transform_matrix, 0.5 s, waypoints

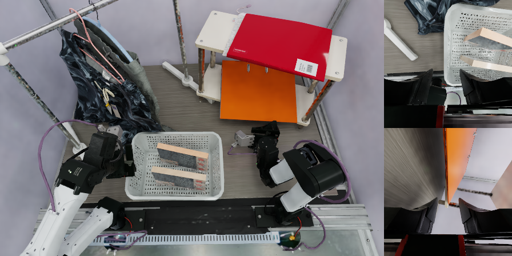R 330 -301 84, 96 -16 -23, 22 -5 97, 58. L 143 256 170, 55 -9 -83, -1 -99 11, 72. Camera -175 4 961, 51 2 -86, -2 -100 -3
right matrix: 0.165 0.221 0.961 0.330 0.986 -0.046 -0.159 -0.301 0.009 0.974 -0.225 0.084; gripper: 0.058
left matrix: 0.832 -0.008 0.555 0.143 0.053 -0.994 -0.093 0.256 0.552 0.107 -0.827 0.170; gripper: 0.072

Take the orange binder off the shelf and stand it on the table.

right matrix: 0.095 0.186 0.978 0.338 0.995 -0.006 -0.096 -0.286 -0.012 0.983 -0.186 0.086
left matrix: 0.836 -0.012 0.549 0.142 0.050 -0.994 -0.097 0.257 0.547 0.109 -0.830 0.169
